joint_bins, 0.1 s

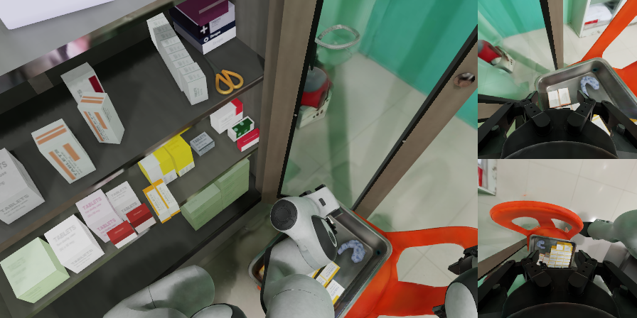R joints 43 -46 -27 -126 -18 84 67, 335 -230 469, -1 1 -100, -100 1 1, 85. L joints 64 -36 -96 -145 -109 156 42, 488 35 155, 55 -22 -81, -47 -88 -7, 85. Camera 19 31 1164, 41 28 -87, 57 -82 0

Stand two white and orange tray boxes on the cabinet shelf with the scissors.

128 128 128 128 128 128 128 255 132 129 122 129 124 133 126 255
